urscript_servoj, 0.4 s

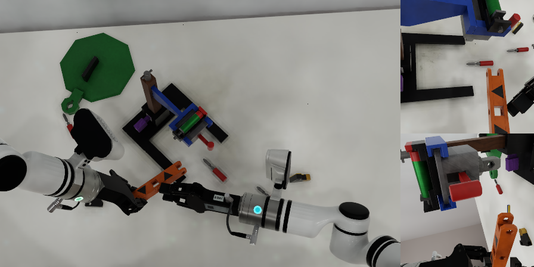R joints 12 109 -137 -54 156 48 -41, 281 40 125, 30 94 -18, -23 -11 -97, 26. L joints -53 -70 156 91 -106 -40 17, 279 101 120, -5 -39 -92, -83 -50 25, 23. Camera 111 -3 1038, 29 -3 -96, -9 -100 0
servoj([0.2101, 1.8992, -2.3898, -0.9441, 2.7301, 0.8355, -0.7225]) # right
rq_move(146) # right
servoj([-0.9200, -1.2184, 2.7291, 1.5920, -1.8487, -0.7016, 0.2980]) # left
rq_move(162) # left

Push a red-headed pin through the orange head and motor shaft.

servoj([0.0799, 1.7725, -2.4092, -1.2132, 2.6423, 0.6587, -0.8228]) # right
rq_move(147) # right
servoj([-0.8473, -1.1654, 2.6925, 1.5810, -1.9081, -0.7338, 0.4249]) # left
rq_move(255) # left
